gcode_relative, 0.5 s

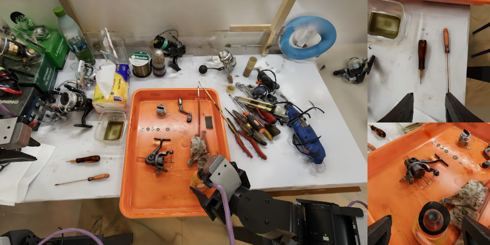R 143 -53 113, 57 60 -56, 72 -70 0, 65. L 217 341 155, 4 -49 -87, -100 -9 1, 29. Camera 55 13 567, 47 -5 -88, -6 -100 3

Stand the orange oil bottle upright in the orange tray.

T1 G91 G1 X-42.0 Y-42.0 Z57.3 A0.1 B0.1 C-0.1 S65.9
T2 G91 G1 X0.0 Y0.0 Z0.0 A0.0 B0.0 C0.0 S29.7
